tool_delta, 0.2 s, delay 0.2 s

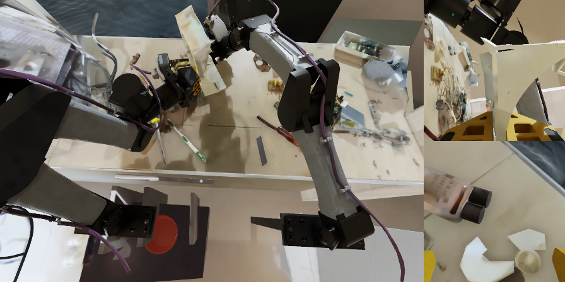R 4 500 562, -53 72 45, 66 2 75, 92. L -27 367 333, 81 -7 59, -1 -99 -11, 5. Camera 540, 0 93 38, 100 0 0

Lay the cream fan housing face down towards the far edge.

R531493406508502511501 L500500500500500500495
